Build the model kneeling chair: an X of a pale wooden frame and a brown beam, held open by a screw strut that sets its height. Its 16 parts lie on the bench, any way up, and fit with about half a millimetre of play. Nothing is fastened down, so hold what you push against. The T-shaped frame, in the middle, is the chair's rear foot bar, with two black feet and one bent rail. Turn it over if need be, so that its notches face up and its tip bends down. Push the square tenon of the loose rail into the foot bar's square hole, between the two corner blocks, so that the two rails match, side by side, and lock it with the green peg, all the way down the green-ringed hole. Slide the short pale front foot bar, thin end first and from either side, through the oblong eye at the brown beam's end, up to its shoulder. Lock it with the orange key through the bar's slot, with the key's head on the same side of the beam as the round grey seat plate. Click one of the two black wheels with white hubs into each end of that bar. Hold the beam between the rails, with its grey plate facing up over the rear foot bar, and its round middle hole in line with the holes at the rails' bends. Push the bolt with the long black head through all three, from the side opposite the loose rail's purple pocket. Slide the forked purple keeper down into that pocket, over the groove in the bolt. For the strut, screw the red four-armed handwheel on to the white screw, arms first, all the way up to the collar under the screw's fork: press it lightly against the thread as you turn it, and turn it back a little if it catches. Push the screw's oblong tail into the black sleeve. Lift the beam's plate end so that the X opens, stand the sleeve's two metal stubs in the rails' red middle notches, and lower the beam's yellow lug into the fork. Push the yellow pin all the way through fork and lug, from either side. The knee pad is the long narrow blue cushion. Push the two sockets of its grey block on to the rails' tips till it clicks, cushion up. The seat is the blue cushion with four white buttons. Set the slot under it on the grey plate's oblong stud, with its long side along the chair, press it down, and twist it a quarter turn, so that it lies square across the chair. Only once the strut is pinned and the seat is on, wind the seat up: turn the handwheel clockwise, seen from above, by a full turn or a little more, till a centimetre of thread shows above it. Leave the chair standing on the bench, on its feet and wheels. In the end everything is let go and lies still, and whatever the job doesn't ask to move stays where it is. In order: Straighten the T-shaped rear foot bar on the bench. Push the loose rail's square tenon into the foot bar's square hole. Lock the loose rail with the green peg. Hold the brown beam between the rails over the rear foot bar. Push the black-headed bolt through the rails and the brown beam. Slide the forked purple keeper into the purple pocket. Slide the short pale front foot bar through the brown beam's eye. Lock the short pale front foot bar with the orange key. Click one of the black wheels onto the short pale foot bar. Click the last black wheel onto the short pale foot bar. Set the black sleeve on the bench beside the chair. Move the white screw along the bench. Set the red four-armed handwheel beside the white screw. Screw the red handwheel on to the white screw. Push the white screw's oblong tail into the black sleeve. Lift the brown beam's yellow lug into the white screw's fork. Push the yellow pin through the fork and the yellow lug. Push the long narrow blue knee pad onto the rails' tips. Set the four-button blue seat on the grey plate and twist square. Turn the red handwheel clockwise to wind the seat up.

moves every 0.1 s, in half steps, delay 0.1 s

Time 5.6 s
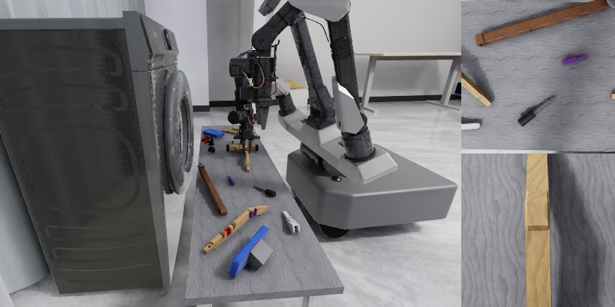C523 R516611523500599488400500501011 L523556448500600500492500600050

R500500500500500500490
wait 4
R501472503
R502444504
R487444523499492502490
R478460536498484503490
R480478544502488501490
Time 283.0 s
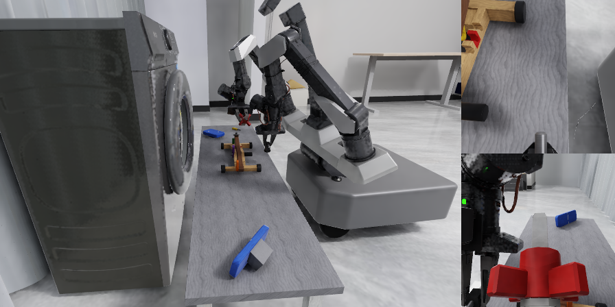C523 R514573525516545412402496480019 L537593508497591540600501506017

R533508555510496494490 L473448508527556525490
R510500519 L474444506530554528490
L475444504530550533490
L476442502529550537490
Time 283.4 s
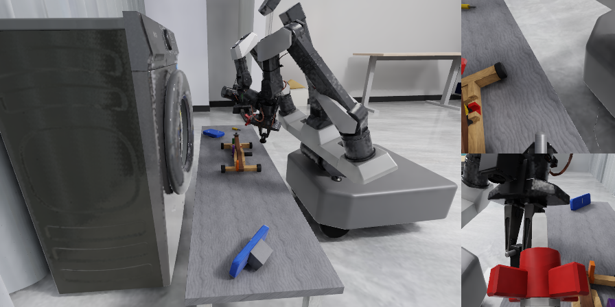C523 R519575535520550416403500477019 L533583511503581559591523465017

L478440499530548540490
L477440496530544540490
L478440494530542545490
L481440494529540546490
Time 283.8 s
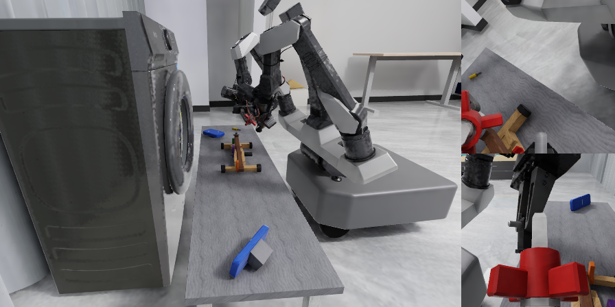C523 R519575535520550416403500477019 L529572512505567574561557444017

L482436492530538549490
L484436488530536552490
L485460503520522537490
L487484515511512520490
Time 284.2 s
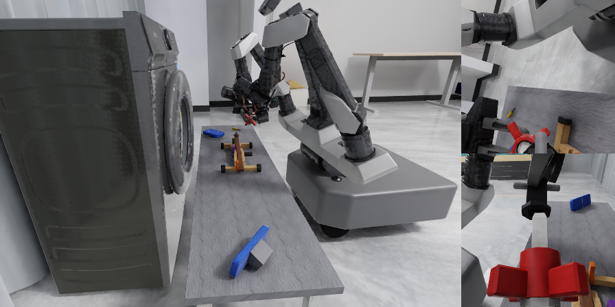C523 R519575535520550416403500477019 L526560511506552585517584448017

L494496515506506510490
L499500506
hold
hold
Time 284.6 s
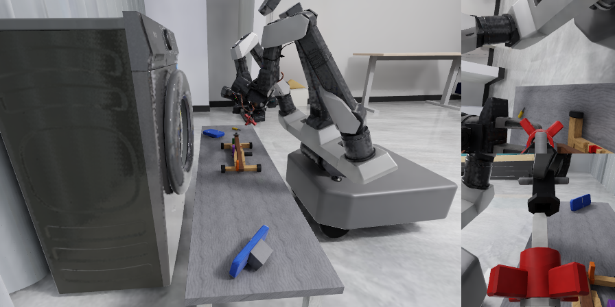C523 R519575535520550416403500477019 L525559513506550586512586450017

hold
L504502500503500502490
L509504500
L508508502
L502506505501498498490
